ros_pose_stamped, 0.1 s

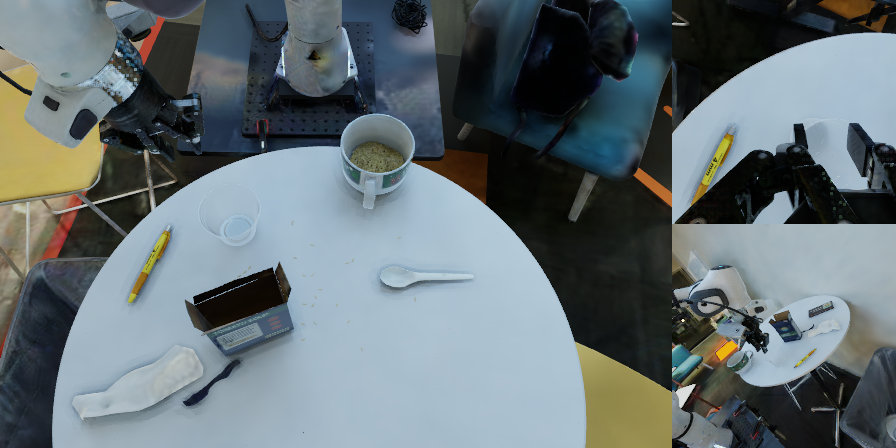R 413 -175 165, -16 17 -97, -17 96 20, 35. Camera 814 39 725, -45 0 -89, 0 100 0
pose: {position: {x: 0.4134, y: -0.1746, z: 0.1650}, orientation: {x: 0.094, y: -0.989, z: -0.095, w: 0.071}}
gripper: {position: 0.0352}

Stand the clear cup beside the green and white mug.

pose: {position: {x: 0.4623, y: -0.1797, z: 0.1161}, orientation: {x: 0.121, y: -0.974, z: -0.187, w: 0.040}}
gripper: {position: 0.0360}
